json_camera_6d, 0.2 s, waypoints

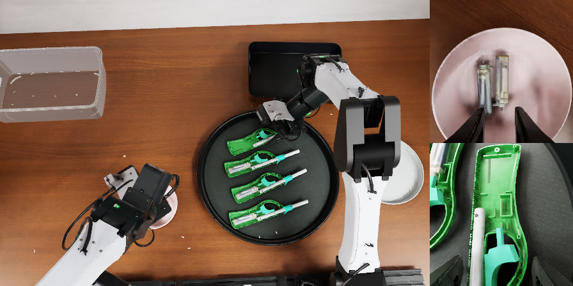R 142 -27 953, -61 54 58, -38 -84 38, 52. L -153 148 827, -5 7 100, 83 -55 8, 24. Camera 897, 0 -37 -93
{"right": {"position": [0.142, -0.027, 0.953], "rotation": [-0.699, -0.009, -0.715, -0.381, -0.842, 0.383], "gripper": 0.052}, "left": {"position": [-0.153, 0.148, 0.827], "rotation": [-0.549, -0.835, 0.029, 0.834, -0.546, 0.077], "gripper": 0.024}}

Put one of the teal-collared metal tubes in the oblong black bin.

{"right": {"position": [0.152, -0.039, 0.926], "rotation": [-0.728, 0.054, -0.683, -0.372, -0.869, 0.327], "gripper": 0.052}, "left": {"position": [-0.132, 0.130, 0.811], "rotation": [-0.566, -0.824, 0.001, 0.818, -0.562, -0.120], "gripper": 0.024}}
